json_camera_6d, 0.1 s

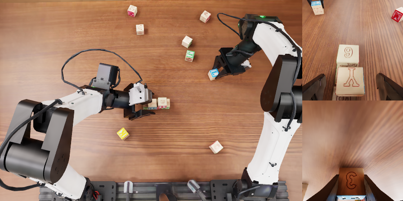R 244 -102 834, -40 43 81, 32 90 -31, 30. L 0 12 767, 87 13 48, 4 94 -33, 69. Camera 787, -1 -30 -95
{"right": {"position": [0.244, -0.102, 0.834], "rotation": [0.861, -0.130, 0.492, 0.315, 0.896, -0.314], "gripper": 0.030}, "left": {"position": [0.000, 0.012, 0.767], "rotation": [0.500, -0.300, -0.812, 0.037, 0.945, -0.326], "gripper": 0.069}}

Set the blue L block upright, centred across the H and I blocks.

{"right": {"position": [0.235, -0.120, 0.775], "rotation": [0.862, -0.233, 0.450, 0.376, 0.890, -0.259], "gripper": 0.000}, "left": {"position": [-0.001, -0.008, 0.723], "rotation": [0.491, -0.277, -0.826, 0.038, 0.954, -0.298], "gripper": 0.074}}
